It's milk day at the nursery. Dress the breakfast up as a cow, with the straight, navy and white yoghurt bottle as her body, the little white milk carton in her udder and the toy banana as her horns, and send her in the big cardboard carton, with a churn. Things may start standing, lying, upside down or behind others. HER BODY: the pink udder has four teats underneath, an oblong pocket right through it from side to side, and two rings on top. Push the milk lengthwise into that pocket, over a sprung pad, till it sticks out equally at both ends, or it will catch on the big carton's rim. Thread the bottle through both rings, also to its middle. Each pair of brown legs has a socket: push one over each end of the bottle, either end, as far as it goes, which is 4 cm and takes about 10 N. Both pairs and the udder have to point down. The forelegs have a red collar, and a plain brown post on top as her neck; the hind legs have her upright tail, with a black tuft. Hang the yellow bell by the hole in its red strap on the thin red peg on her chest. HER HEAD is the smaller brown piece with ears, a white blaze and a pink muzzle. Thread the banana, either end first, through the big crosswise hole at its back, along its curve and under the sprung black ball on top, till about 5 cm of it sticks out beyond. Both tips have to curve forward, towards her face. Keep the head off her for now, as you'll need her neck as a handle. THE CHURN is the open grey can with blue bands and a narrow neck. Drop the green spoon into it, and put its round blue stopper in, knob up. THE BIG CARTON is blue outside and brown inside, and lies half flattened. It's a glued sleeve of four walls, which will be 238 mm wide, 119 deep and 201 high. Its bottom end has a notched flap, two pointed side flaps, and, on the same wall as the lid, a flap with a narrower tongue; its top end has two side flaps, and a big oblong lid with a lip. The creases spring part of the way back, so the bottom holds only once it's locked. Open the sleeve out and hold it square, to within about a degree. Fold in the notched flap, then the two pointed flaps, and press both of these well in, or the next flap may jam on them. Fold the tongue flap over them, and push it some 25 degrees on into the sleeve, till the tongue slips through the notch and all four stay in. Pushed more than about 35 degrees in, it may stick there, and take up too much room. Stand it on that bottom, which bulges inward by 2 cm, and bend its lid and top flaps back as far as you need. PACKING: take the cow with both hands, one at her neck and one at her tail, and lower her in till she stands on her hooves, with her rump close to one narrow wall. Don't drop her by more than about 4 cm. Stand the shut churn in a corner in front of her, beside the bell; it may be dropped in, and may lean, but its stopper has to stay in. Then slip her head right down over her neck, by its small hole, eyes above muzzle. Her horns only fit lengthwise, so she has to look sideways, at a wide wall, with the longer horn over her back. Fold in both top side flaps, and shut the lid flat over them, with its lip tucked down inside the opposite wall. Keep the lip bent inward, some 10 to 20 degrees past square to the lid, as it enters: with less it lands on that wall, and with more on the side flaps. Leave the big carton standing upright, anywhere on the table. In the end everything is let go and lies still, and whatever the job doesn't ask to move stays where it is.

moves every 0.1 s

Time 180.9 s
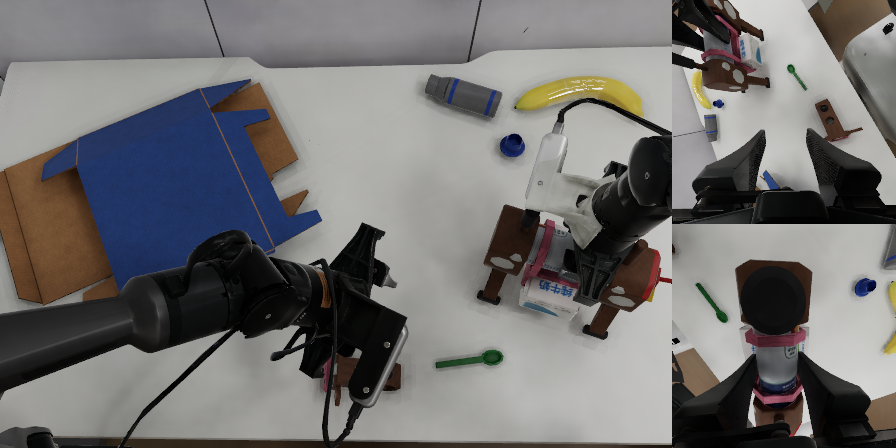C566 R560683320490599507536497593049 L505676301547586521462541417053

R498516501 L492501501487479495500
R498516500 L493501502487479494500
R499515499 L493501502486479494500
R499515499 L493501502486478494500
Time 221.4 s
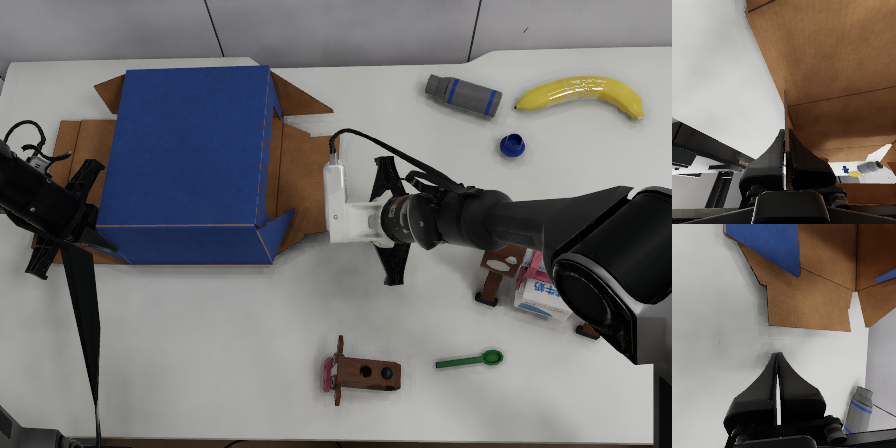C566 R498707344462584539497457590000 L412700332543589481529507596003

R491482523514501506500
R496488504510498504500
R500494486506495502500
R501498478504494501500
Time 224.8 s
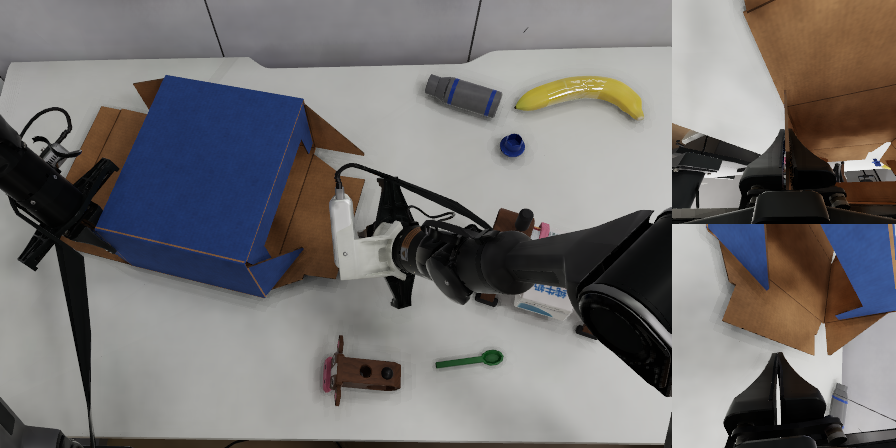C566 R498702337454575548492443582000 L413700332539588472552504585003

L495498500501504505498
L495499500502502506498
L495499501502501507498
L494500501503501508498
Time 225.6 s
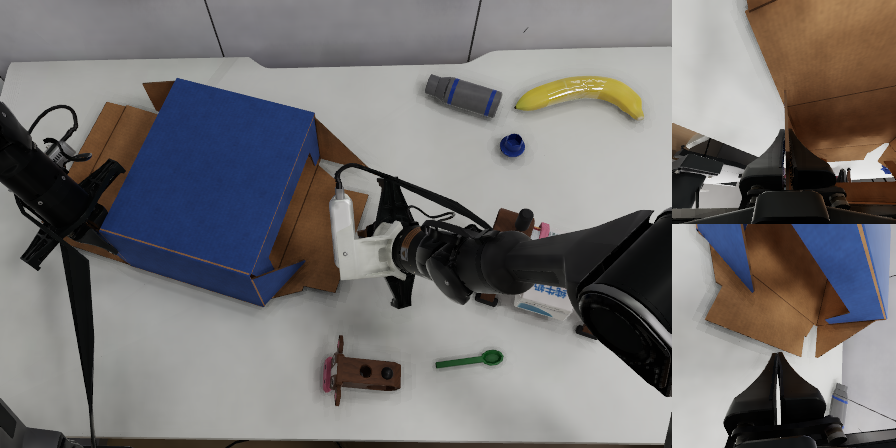C566 R498702337454575548492443582000 L414700332533591473553506585003

L492501501502485504498
L492501502502483504498
L492501502502483504498
L492501502502483504498
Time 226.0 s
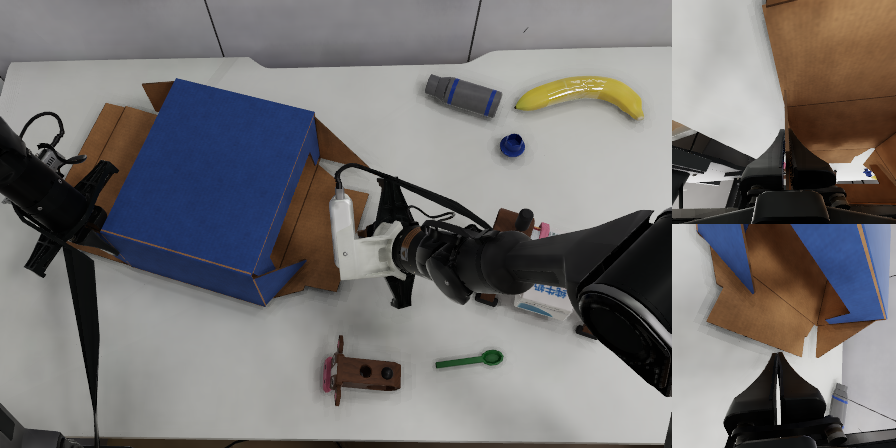C566 R498702337454575548492443582000 L414700331536591478541506591003

L492501503502483504498
L492501503502487504498
L491501503502491504498
L491501503503494504498
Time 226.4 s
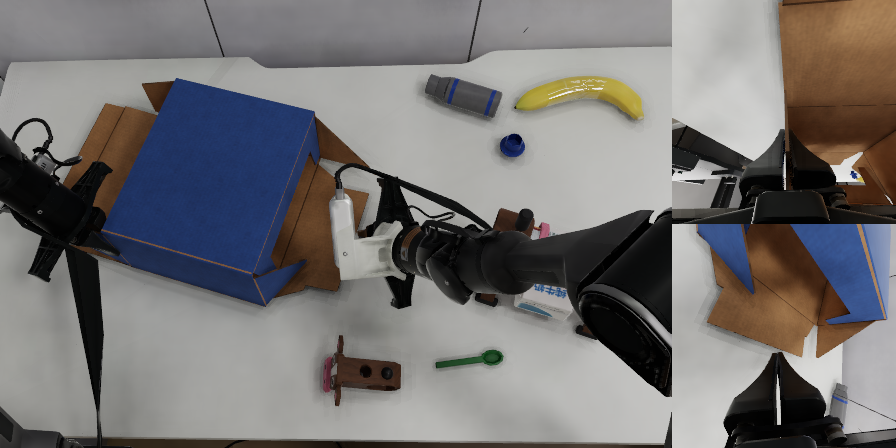C566 R498702337454575548492443582000 L413700331537591481532507594003

L492501503502495504498
L492501503502496503498
L492500503502496503498
L492500503502496504498
L491501504502496504498
L491501504502496504498
L491501503502496504498
L491501503502496504498
L491501504502496504498
L492501504502496504498
R505502512495506499500 L492501503502496504498
R511505523491512498500 L492501503503496504498
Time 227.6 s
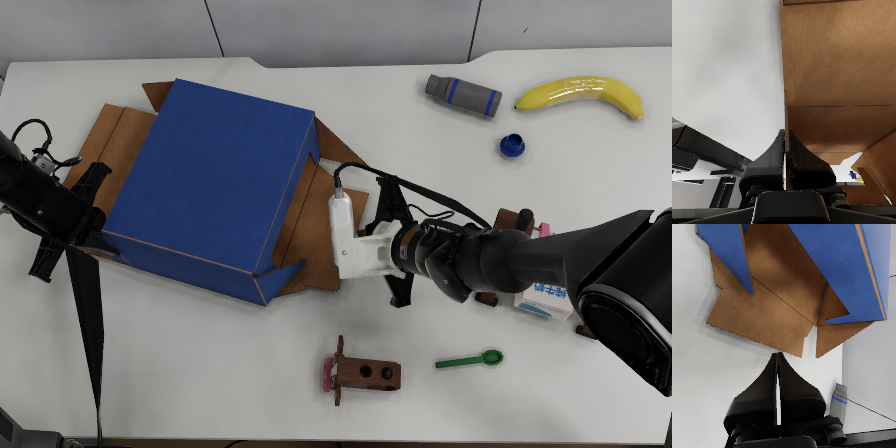C566 R498702338455576548494444583000 L413700331537591481532507595003

R513507533489517500500 L492500503503496504498
R514511537489518502500 L492500503503496504498
R513518511485511498500 L492500503502496504498
R513524485481504495500 L492500503503496504498
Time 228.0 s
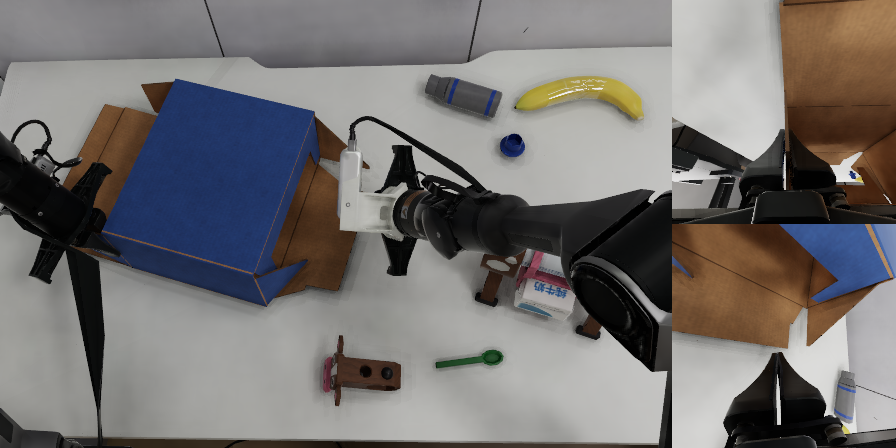C566 R502703348462579548507451587000 L414700330537591481531506595003

R510522477483500494500 L492500503502496504498
R503508497487503501500 L492500503503496504498
R497493519491509507500 L492500503503496504498
R495487528494511509500 L492500503503496504498
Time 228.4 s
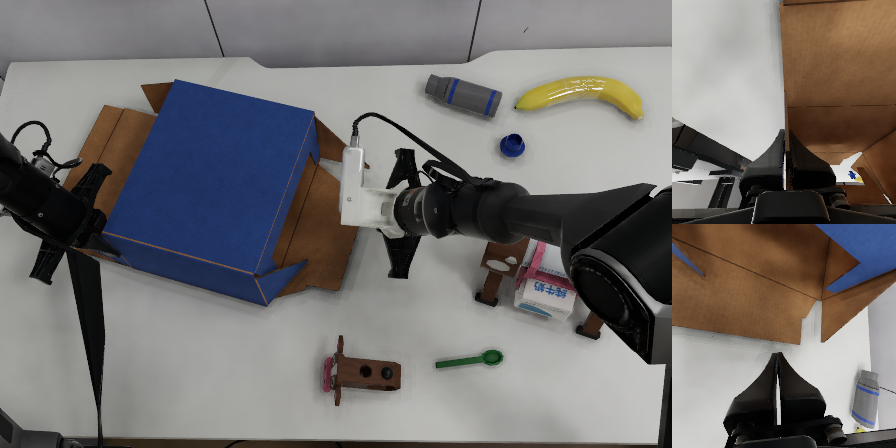C566 R503705347463585538511464593000 L414700330537591482531506595003

R494488525490511511500 L492500504503497505498
R493493519484509512500 L493500504503497505498
R489491516482507515500 L493500504503497505498
R486486515482505517500 L493500504503497505498
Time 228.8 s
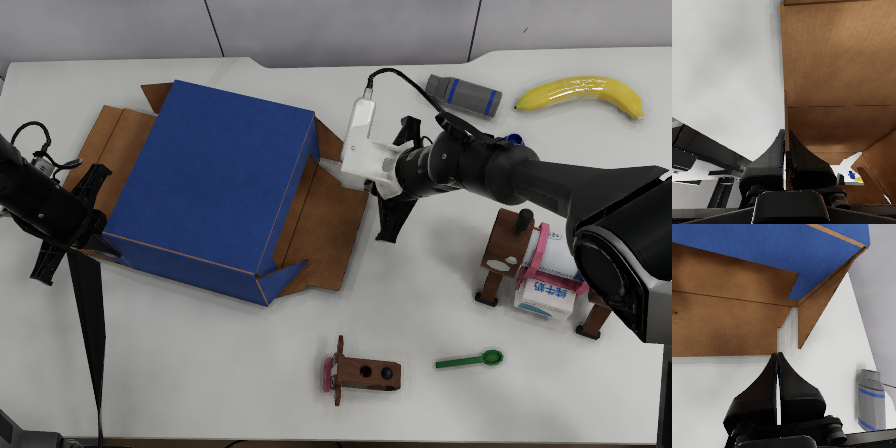C566 R500701355455584532526478594000 L414700330537591482530506595003

R483479515485503519500 L493500504503497505498
R481475515486501521500 L493500505503497504498
R488482524490500517500 L493500505503497504498
R495492532493499511500 L493500505503497504498
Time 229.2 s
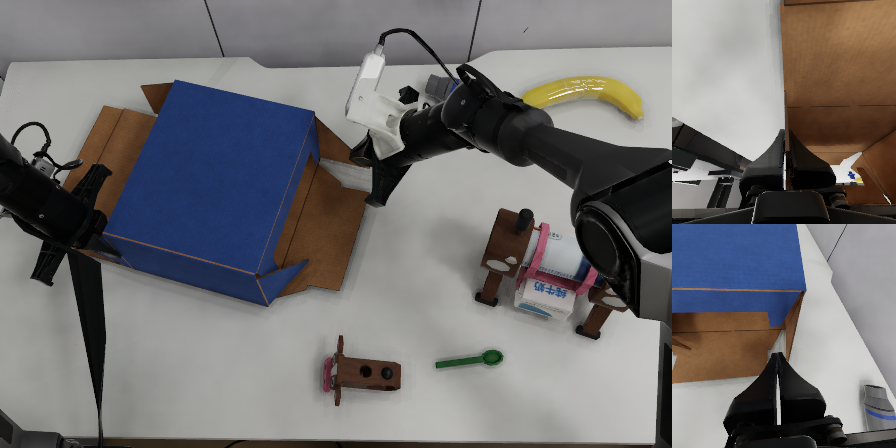C566 R496694363441576525532493595000 L414700330537591482530506595003

R500499526495499506500 L492500505503497504498
R501509523496499503500 L492500505503497504498
R500517521497499502500 L492500505503498505498
R498524517497498501500 L492500505503498505498
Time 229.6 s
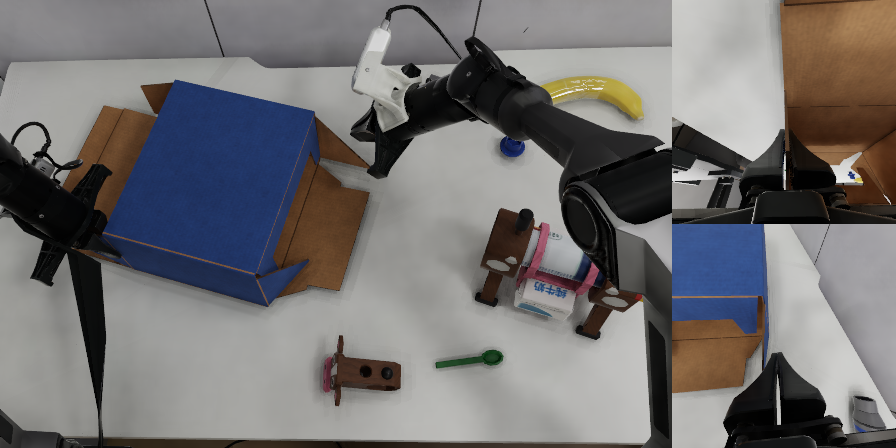C566 R496697372438575525533496594000 L414700330537591482530506595003

R496527510497498501500 L492500505503497504498
R495521496497499501500 L493500505503497504498
R493515484 L493500505503497504498
R491508479 L492500505503498504498
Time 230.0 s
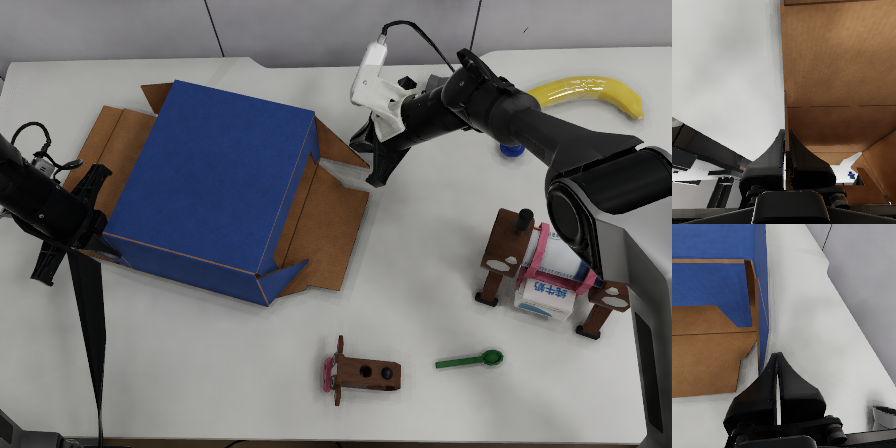C566 R495705371438576522532499595000 L414700330537591482530506595003

R488503477 L492500505503498504498
R485498479 L492500505503497504498
R482496479 L492500505503497504498
R478496480 L492500505503498505498
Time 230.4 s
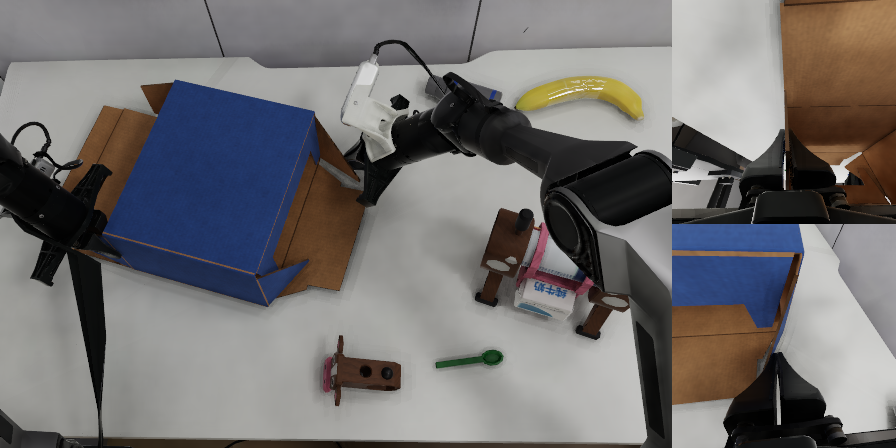C566 R492705365439576524533497594000 L414700330537591482530506595003

R475496481 L492500505503498505498
R472496485 L492500505503497504498
R471496488498499502500 L493500505503497504498
R471496492498499502500 L493500505503497504498
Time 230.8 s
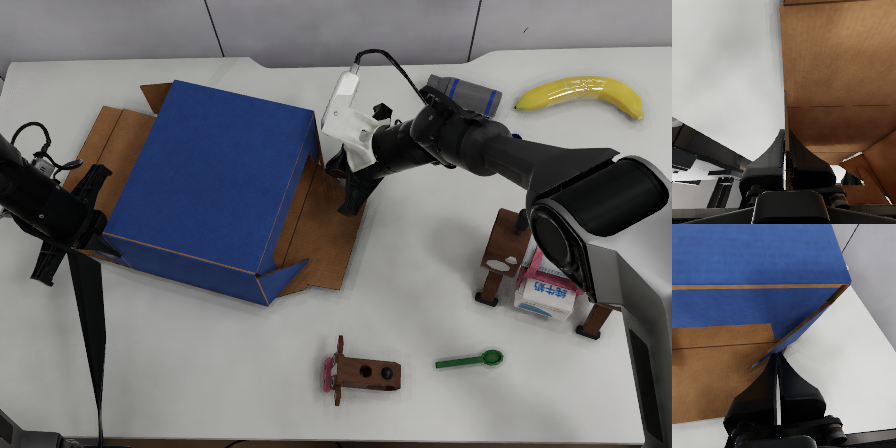C566 R486705363440576525534496594000 L414700330537591482530506595003

R470496495498498502500 L492500505503498504498
R468497494498497502500 L492500505503498504498
R468498494498497502500 L493500505503497504498
R488496487497497498500 L493500506503497504498
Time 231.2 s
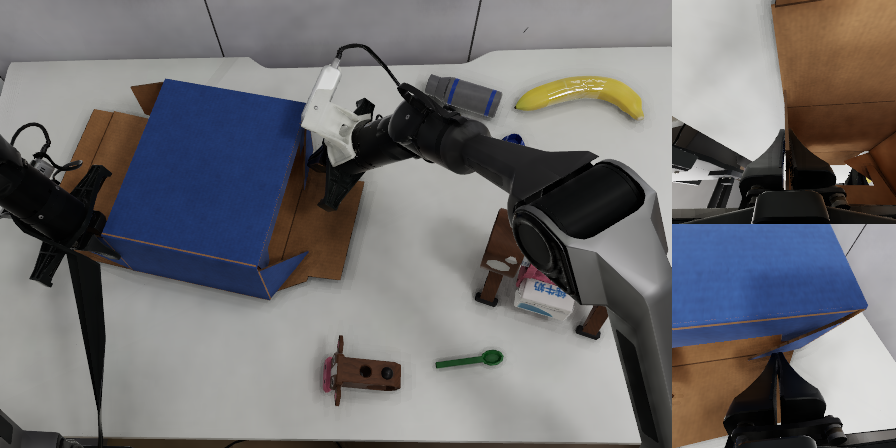C566 R480704364440575526534496594000 L414700330537591482530507595003

R507493481495497495500 L493500506503498504498
R522490477495497492500 L493500506503498504498
R530487478495498491500 L493500506503498504498
R521491471496499493500 L493500506503497504498
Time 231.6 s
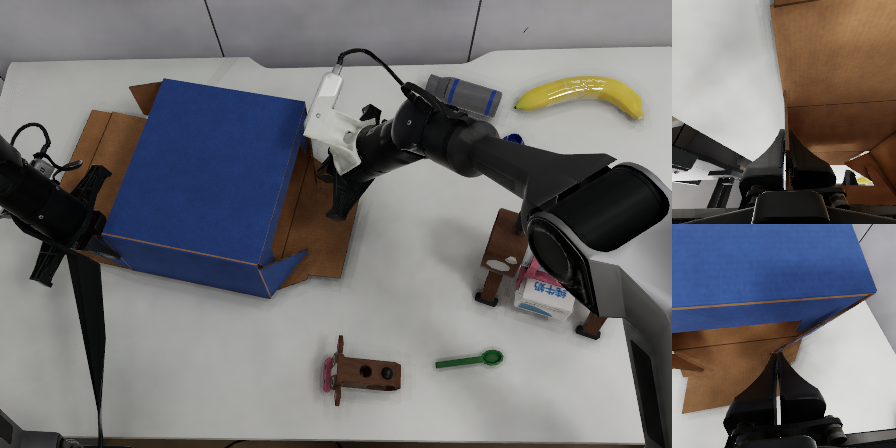C566 R484701358444580522532496595000 L414700330537591482530507595003

R509496462496499495500 L493500506503497504498
R502499471497500498500 L493500506503498504498
R494500469 L493500506503498504498
R490499467 L493500506503497504498
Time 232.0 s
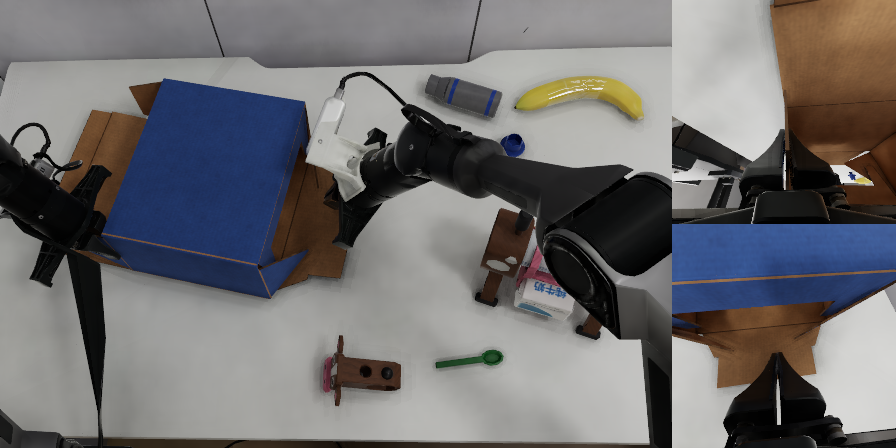C566 R487701346449584519531498595000 L414700330537591482530507595003

R490498469 L493500506503497504498
R488498467 L493500506503498504498
R487498465 L493500506503498504498
R489498469 L493500506503497504498
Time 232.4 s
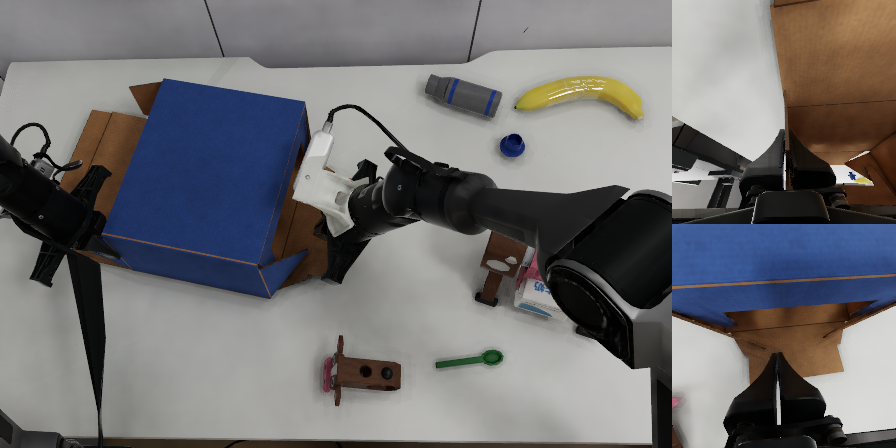C566 R483701335449584519530497595000 L414700330537591482530507595003

R487500467 L493500506503497504498
R485500465 L493500506503498504498
R488500475 L493500506503498504498
R485503487 L493500506503497504498
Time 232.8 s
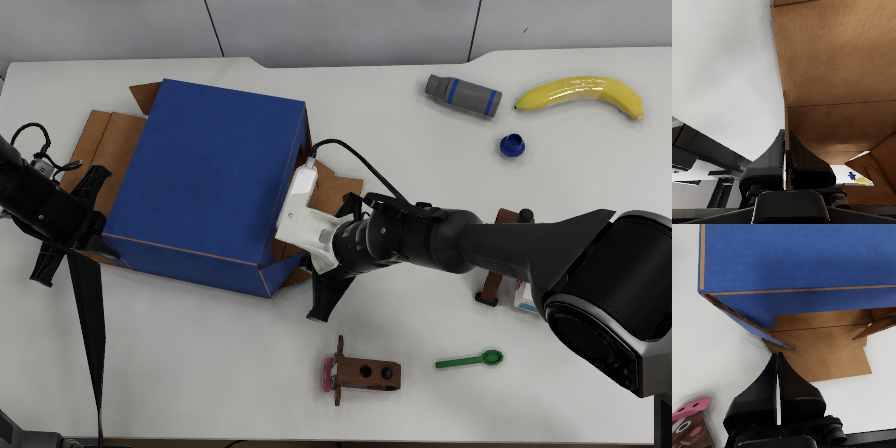C566 R479701325449584519529496596000 L414700330537591482530507595003

R482507497 L493500506503497504498
R479510502 L493500506503498504498
R476511502 L493500506503498504498
R478508504 L493500506503497504498
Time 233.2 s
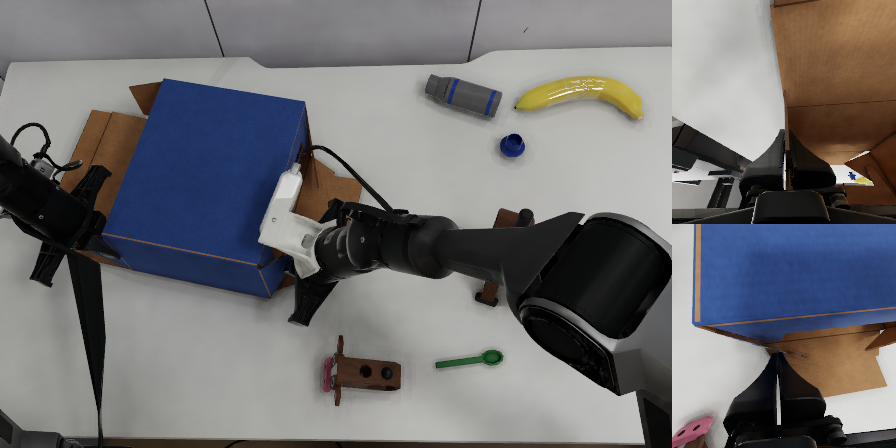C566 R473704324449584519531498595000 L414700330537591482530507595003

R478503507 L493500506503497504498
R478499509 L493500506503498504498
R477498509 L493500506503498504498
R492495504503494497500 L493500506503498504498
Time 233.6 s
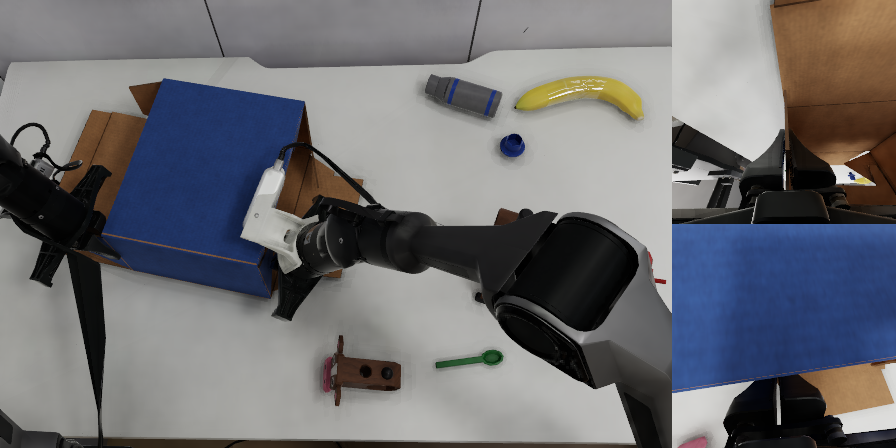C566 R469705326450584519531497595000 L414700330537591482530507595003

R507491500507489493500 L493500506503498504498
R517489496510484489500 L493500506503498504498
R524488493511483487500 L493500506503498503498
R530492493510483486500 L494500506503498502498
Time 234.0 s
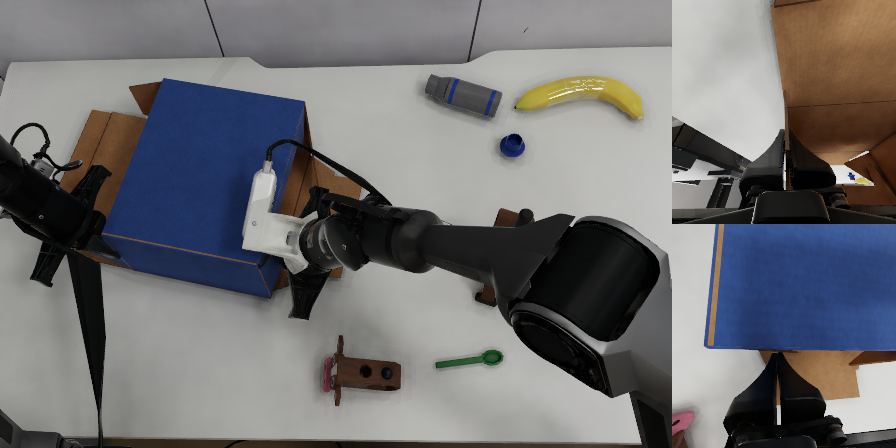C566 R473702326455587521514484598000 L414700330537591482530507595003

R533495494510483485500 L494500505503498502498
R537501502510486487500 L494500505502498501498
R540506510509490489500 L494500505502498501498
R538508513508493491500 L494500505502498501498
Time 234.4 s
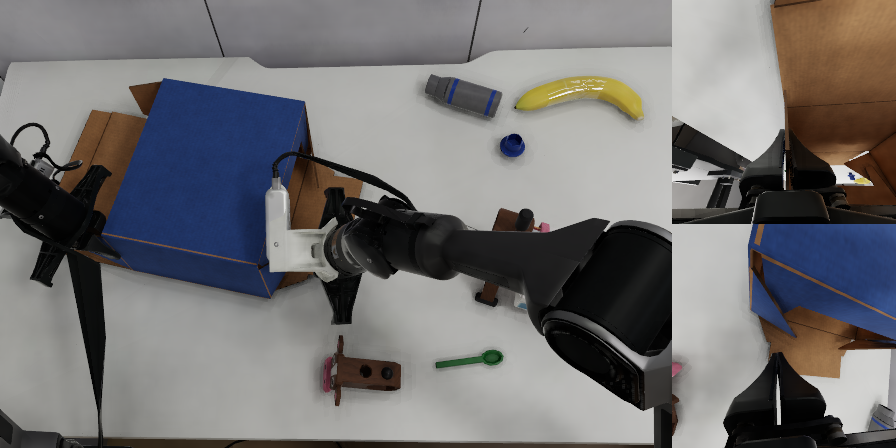C566 R485702326464590524496473596000 L414700330537591482530507595003

R526505513506496495500 L495500505
R519503512506496496500 L495500505
R517502512505496497500 L495500505
R517502510505496497500 L495500505
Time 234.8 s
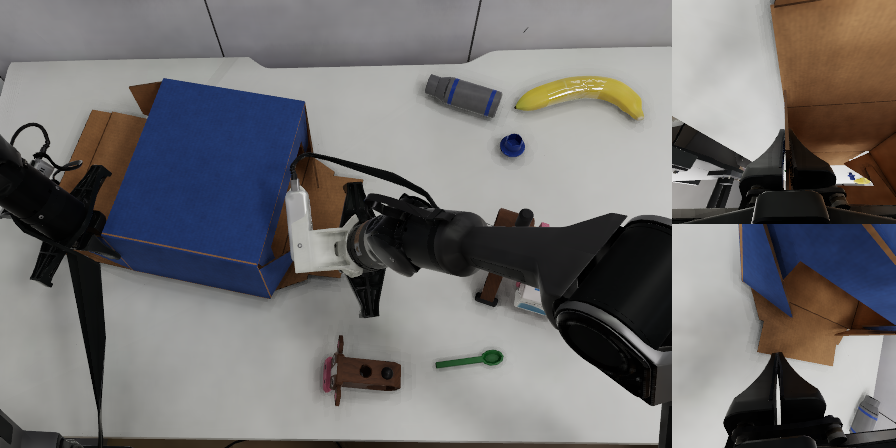C566 R491703329467590527490468594000 L414700330537591482530507595003

R516502510504497497500 L495500505
R513502508504498497500 L495500505
R511501507503498498500 L495500505
R510501506503499498500 L495500505
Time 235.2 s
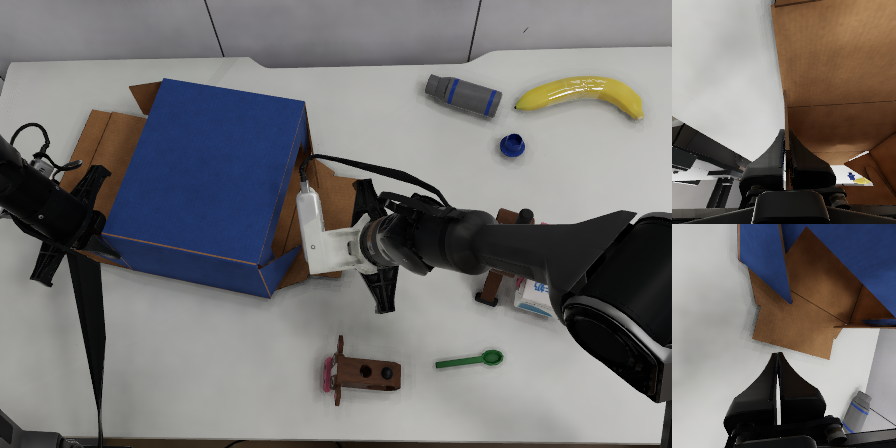C566 R495704331469590529486465593000 L414700330537591482529507595003

R510501507 L495499504
R510501507503499499500 L496500504
R509501506 L497500503
R506500504 L497499503
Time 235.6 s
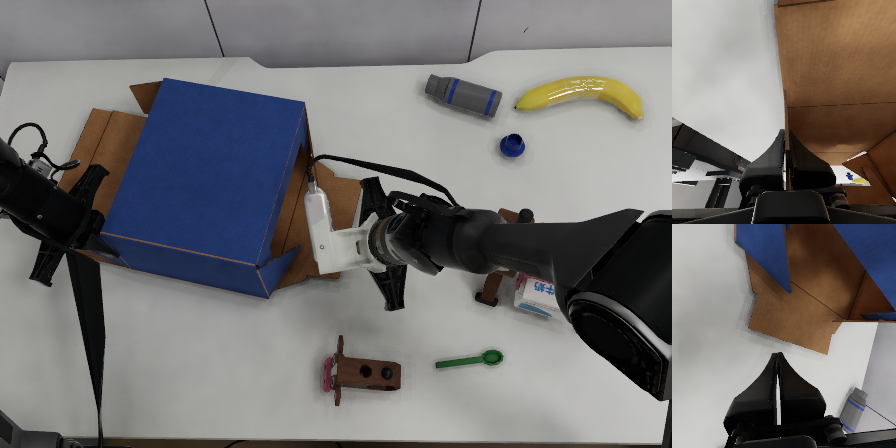C566 R498704332469590531484463591000 L413700330537591483528506596003

R503499503 L497500503
R502499503 L498500503
R502499503 L498500503
R502499503 L498500503
R502499503 L497500503
R502499502 L498500503
R502499502 L498499503
R502500502 L498500502
R502500502 L498500502
R501500503 L498500502
R501500502 L498500502
R502500502 L498500502
R511510509505496498500 L497500502501500499498
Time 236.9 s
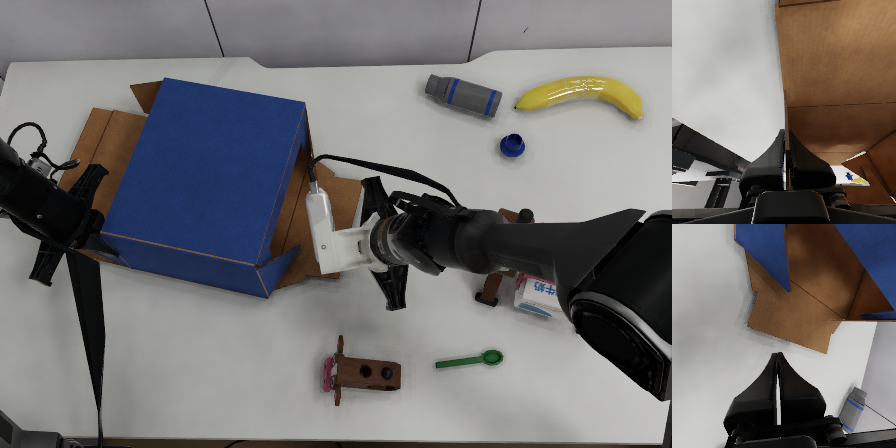C566 R498704333469590532483462591000 L413700330537591483528506596003

R520520515509491496500 L497500502501500498498
R519519514508492497500 L497500502
R498508507505493505500 L499500500500501497498
R477494502503494513500 L500500499499501496498
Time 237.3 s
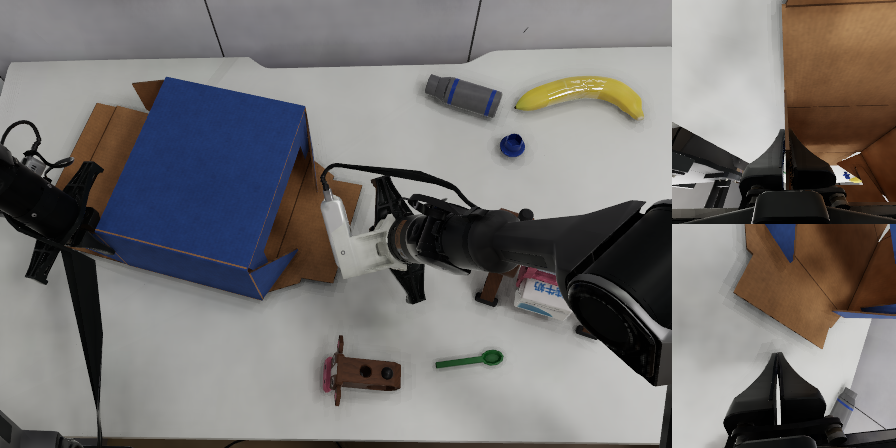C566 R501707337465586537476453585000 L411700331538591485528504596003

R475492501502496513500 L501500498499501496498
R488500491498492508500 L503500497499501496498
R501509482496488503500 L504500496498501497498
R504514483498484504500 L504500496498501497498
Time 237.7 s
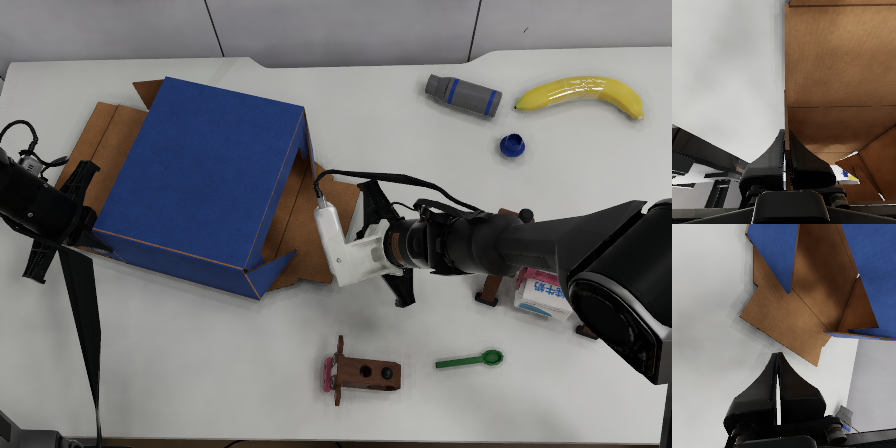C566 R496706334454582535473450582000 L411700332539591486527503596003

R503514491503482506500 L504500496498501497498
R498512498505483507500 L504500496498501497498
R495511500506486507500 L505500497498501498498
R491508500503492505500 L505500496
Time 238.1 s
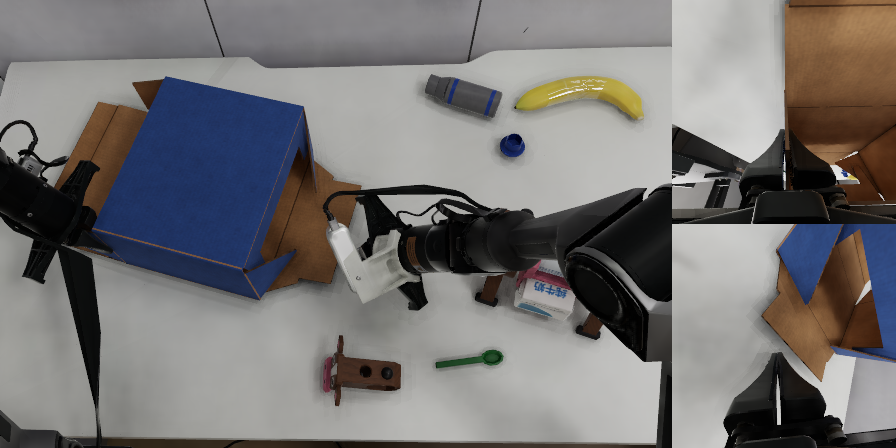C566 R494709332441576526460444573000 L411700332539591486527503596003

R488505500501497503500 L505500496
R488499501 L504500496499501498498
R487492503 L505500496498501498498
R489486504 L504500496498501498498
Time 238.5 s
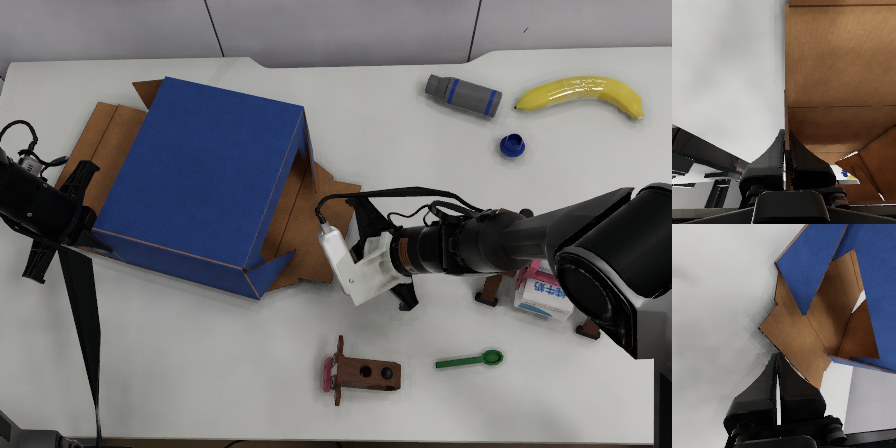C566 R491708331438575525461443572000 L411700332539591486527503596003

R493481504 L505500496498501498498
R491477505 L505501496499501499498
R490477506 L506502496499501500498
R488479507501500499500 L506503496499501501498
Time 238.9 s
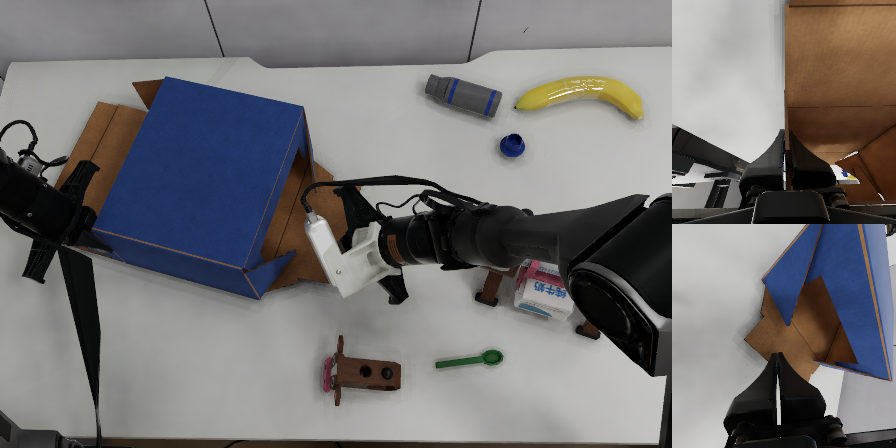C566 R487701331438574525460443572000 L411700332539591486527503596003

R488480507 L506504496499501502498
R486485506503494504500 L506504496
R484488506504489509500 L505503496
R480489505505485512500 L505503495
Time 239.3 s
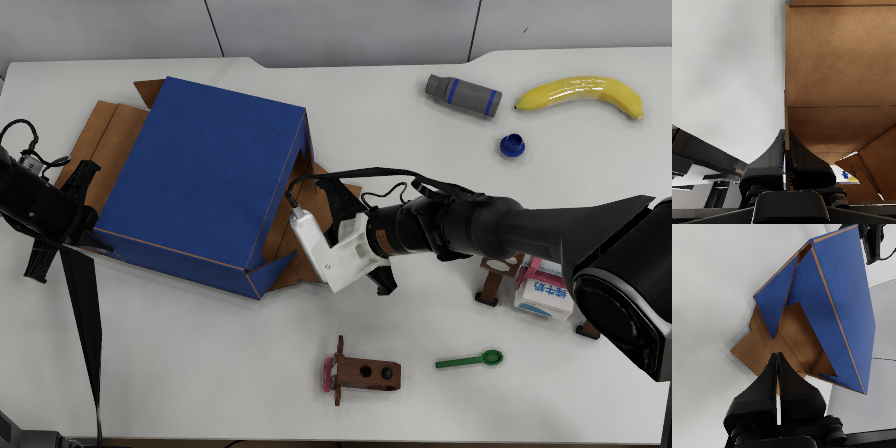C566 R481696331432570520457439566000 L411700332538592486527503596003

R478491504504484514500 L505504495
R476493503502484513500 L505504495
R475493503502484514500 L505503495
R475495503501484513500 L505504495
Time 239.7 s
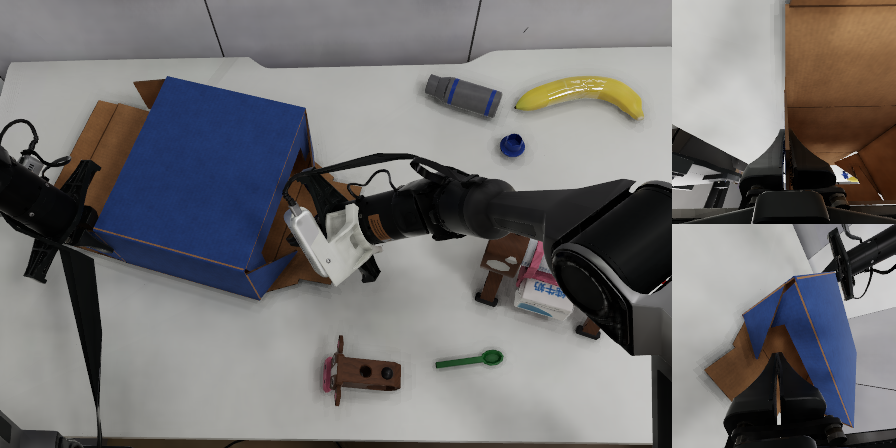C566 R473693332419558508455430556000 L411700332538592486527503596003

R476498502501483513500 L505504495
R477500502500483513500 L505504495
R478501502499483513500 L505504495
R480502502499487512500 L505504495
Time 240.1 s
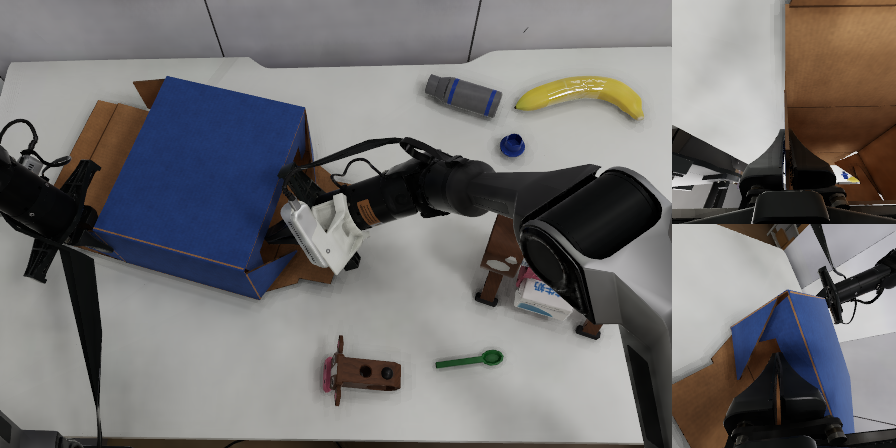C566 R465693332412546492456424548000 L411700332538592487527503596003

R479502503499492511500 L505504495
R477499502499496511500 L505503495
R476496503499498511500 L505503495
R474494503499499512500 L505503495
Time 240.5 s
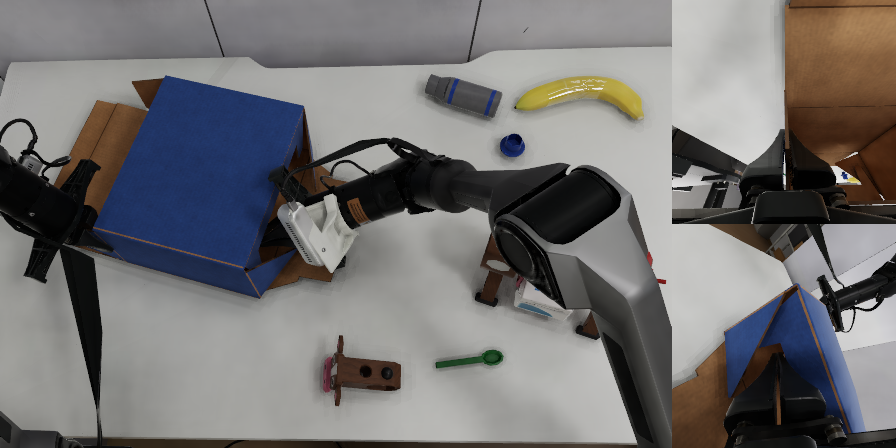C566 R460696332409539486459421546000 L411700332537592487527503596003

R473492503499500513500 L505503495
R478489503499500511500 L506503494
R484487502499500508500 L506503494
R502484505500501506500 L505503494
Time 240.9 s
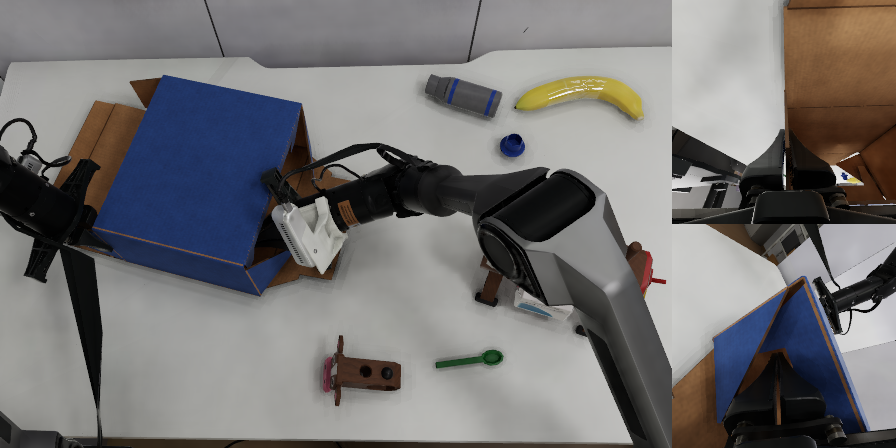C566 R457698332407533485464419547000 L411700332537592487527502596003

R517481507500502505500 L505503494
R526480509500502505500 L506503494
R528482512501503504500 L506503494
R526486512501503503500 L505503494
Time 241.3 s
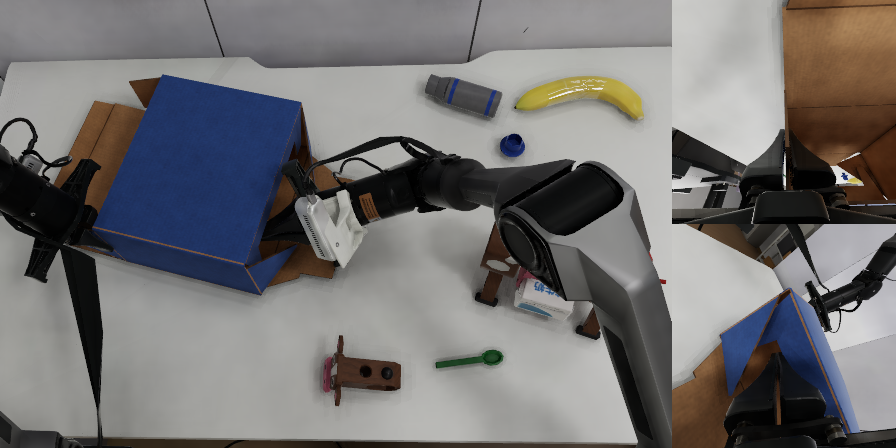C566 R463693333406530486467418547000 L411700332537592488527502596003

R516491508 L505503494
R514493506 L505503494
R512495504 L505503494
R513496504 L505503494
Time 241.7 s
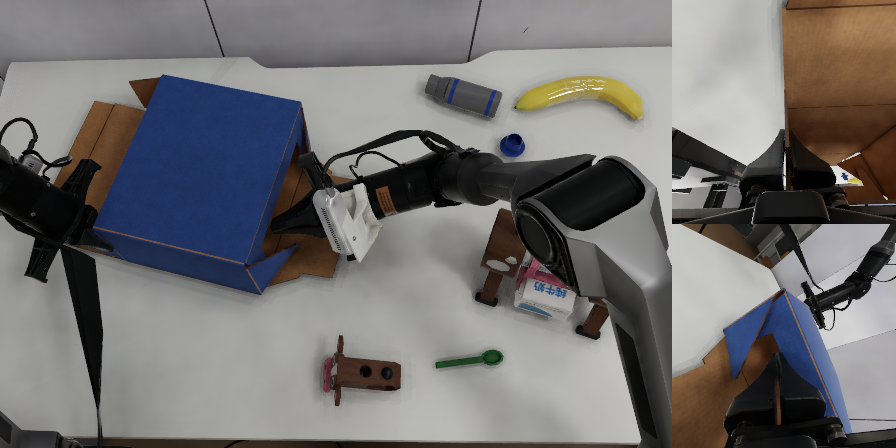C566 R467691335405529487469418547000 L411700332536592488527502596003

R513497505 L505503494
R512497505 L505503494
R511497504501502500500 L505503494
R510497504 L505503494
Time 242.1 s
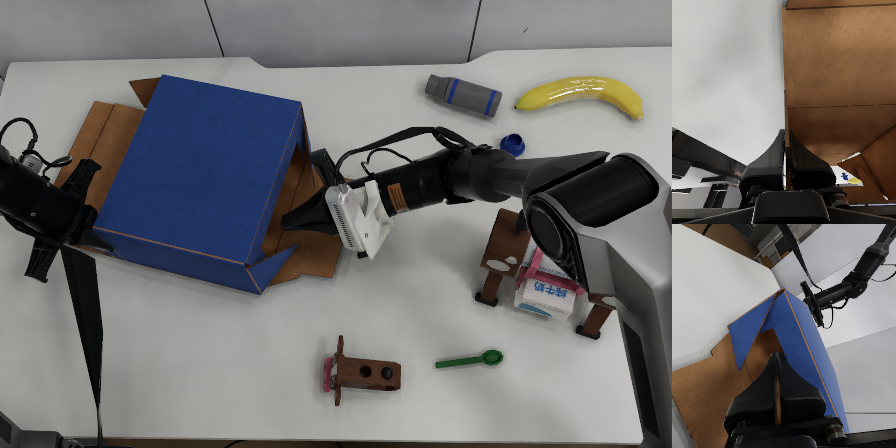C566 R471690335405529487469418547000 L411700332536592488527502596003

R509498504 L505503494
R506498504 L505503494
R505499503 L505503494
R503499502 L505503494
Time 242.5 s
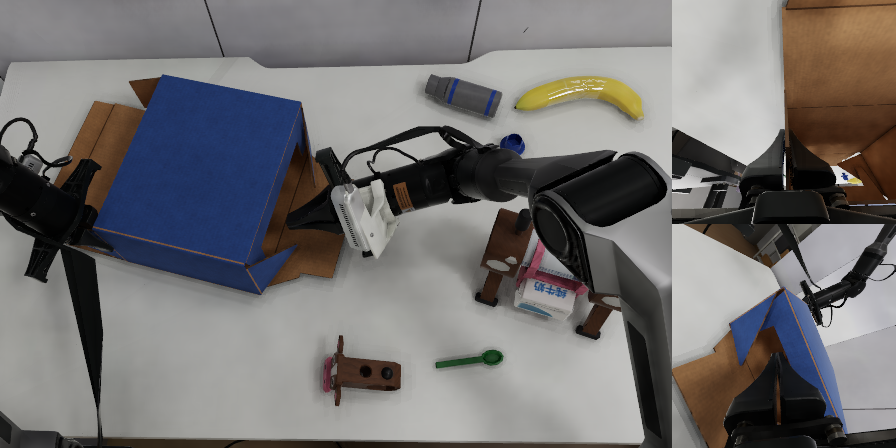C566 R473690336405529488469417547000 L411700332536592488527502596003

R502499502 L505503494
R502499503 L505503494
R502499503 L505503494
R502499503 L505503494
R502499503 L505503494
R502499503 L505503494
R502499502 L505503494
R501499501 L505503494
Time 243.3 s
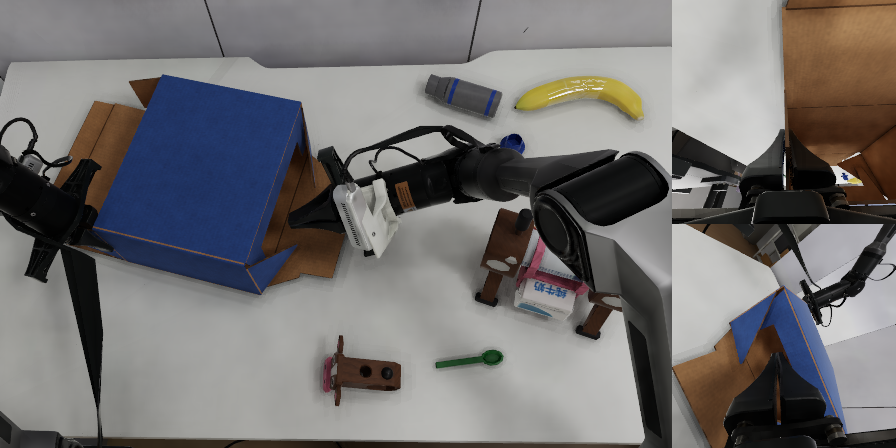C566 R473690336405529489469417547000 L411700332536592488527502596003

L505503494
L505503494
R503502498499506495500 L504502494498501498498
R505505495498511489500 L504502495497501498498
R507509495498516484500 L503502495497501497498
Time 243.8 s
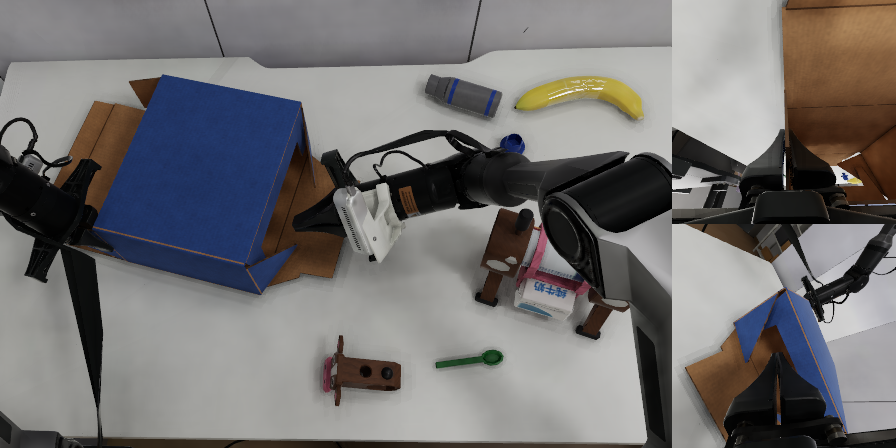C566 R475690335406535494467420550000 L411700332536592488527502596003

R506511496499518482500 L503501496497501496498
R507512496498518482500 L502500496497501496498
R508512496498519482500 L502500496496501495498
R509512496497519482500 L502499497496501495498
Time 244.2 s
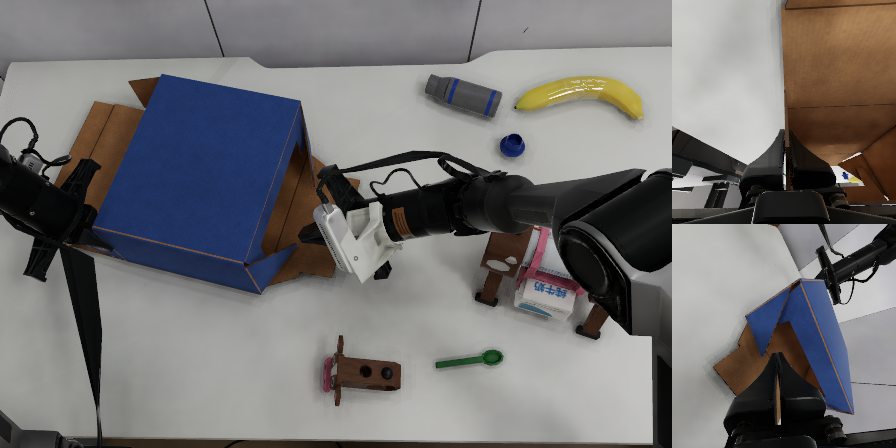C566 R478693332415552509461427556000 L411700333537592487528503596003

R510512496497519481500 L502499497497501495498
R520514497497519483500 L502499497497501495498
R530516498496518485500 L501498498497501494498
R538518499496517487500 L501498498498500495498
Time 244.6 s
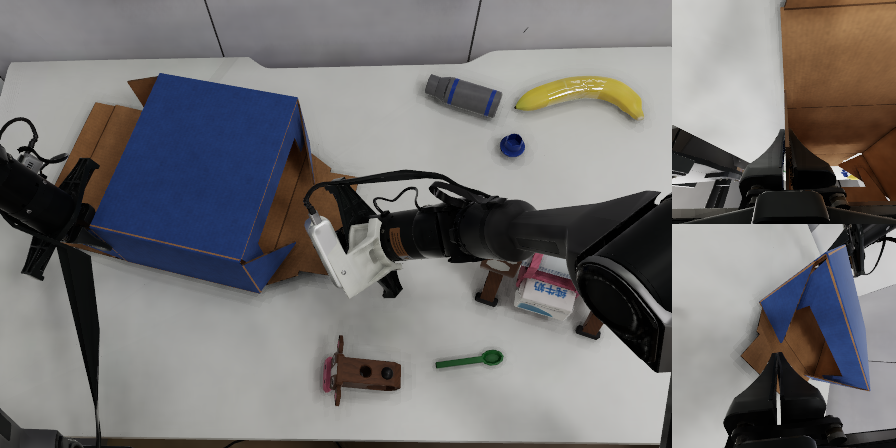C566 R484697330428566521461436566000 L410700333540591485528503596003

R539517499496515488500 L502498498498500496498
R530513500498511491500 L502498498498500497498
R523514502499509493500 L502498498498500497498
R519516503499507494500 L502498498498500497498
